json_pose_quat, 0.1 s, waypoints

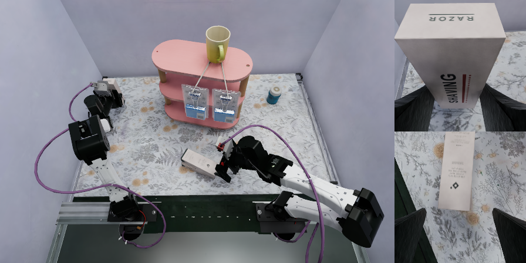R 167 -58 125, 34 76 -56, 91 -40 0, 91. L 549 452 107, 99 -7 -10, -7 -100 -1, 55. Camera -172 16 949, 51 2 -86, 0 -100 -2
{"right": {"position": [0.167, -0.058, 0.125], "rotation": [0.256, -0.740, -0.483, -0.393], "gripper": 0.091}, "left": {"position": [0.549, 0.452, 0.107], "rotation": [0.021, 0.740, -0.028, 0.672], "gripper": 0.055}}

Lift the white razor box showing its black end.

{"right": {"position": [0.182, -0.031, 0.113], "rotation": [0.249, -0.748, -0.454, -0.415]}, "left": {"position": [0.549, 0.452, 0.088], "gripper": 0.045}}
